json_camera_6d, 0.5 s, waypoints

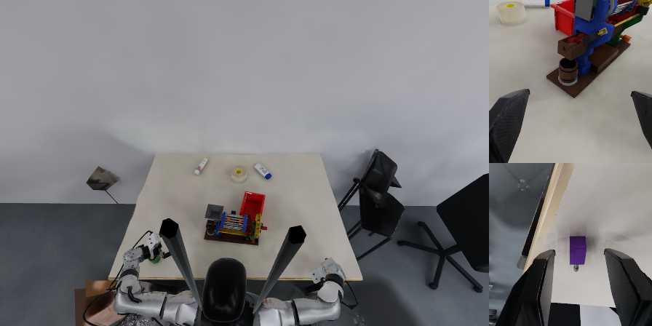R 401 510 939, 30 51 80, -37 -71 59, 35. L -310 342 883, 78 -19 59, 57 61 -55, 81. Camera 1061, 1 -65 -76
{"right": {"position": [0.401, 0.510, 0.939], "rotation": [-0.877, 0.480, 0.022, -0.375, -0.712, 0.594], "gripper": 0.035}, "left": {"position": [-0.310, 0.342, 0.883], "rotation": [0.261, -0.767, -0.586, 0.567, 0.613, -0.550], "gripper": 0.081}}

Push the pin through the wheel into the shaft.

{"right": {"position": [0.406, 0.514, 0.942], "rotation": [-0.876, 0.481, 0.025, -0.372, -0.709, 0.599], "gripper": 0.000}, "left": {"position": [-0.310, 0.342, 0.883], "rotation": [0.261, -0.767, -0.586, 0.566, 0.613, -0.551], "gripper": 0.082}}
